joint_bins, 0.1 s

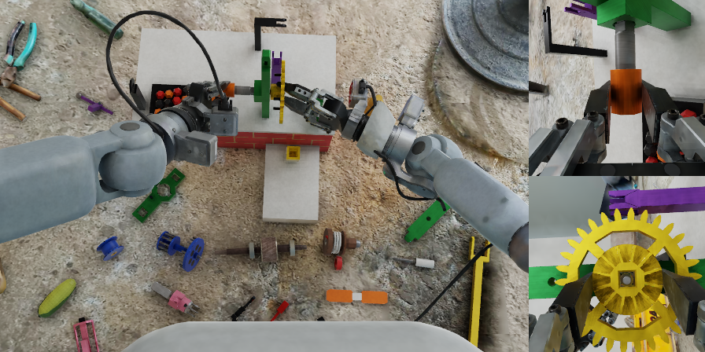R joints -31 60 -43 49 118 -27 -51, 524 -22 214, 45 89 0, 1 -1 -100, 56. L joints 7 -42 70 -99 -6 27 -1, 527 77 216, 64 -39 -66, -71 4 -71, 24. Camera 104 12 1201, 26 0 -97, -1 -100 0

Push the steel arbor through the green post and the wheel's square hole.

128 128 128 128 128 128 128 38 128 127 128 128 128 129 128 0
